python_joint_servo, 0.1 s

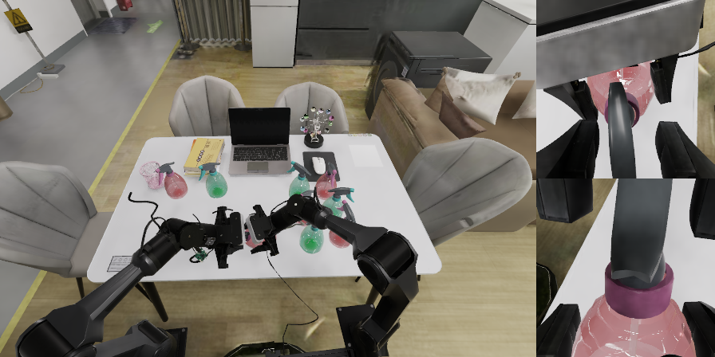R joints 32 100 -69 51 45 -108, 264 35 142, -2 68 -73, 91 31 26, 65. L joints -35 75 -58 -17 47 65, 234 71 207, 35 -50 -79, -92 -3 -39, 37. Camera -115 0 864, 66 -3 -75, -5 -100 0
right.servo_j([0.565, 1.742, -1.196, 0.885, 0.784, -1.886])
right.gripper.move(0.065)
left.servo_j([-0.615, 1.311, -1.013, -0.297, 0.816, 1.136])
left.gripper.move(0.037)

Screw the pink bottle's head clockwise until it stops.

right.servo_j([0.565, 1.740, -1.192, 0.888, 0.769, -1.877])
right.gripper.move(0.045)
left.servo_j([-0.583, 1.276, -1.034, -0.315, 0.870, 1.149])
left.gripper.move(0.038)
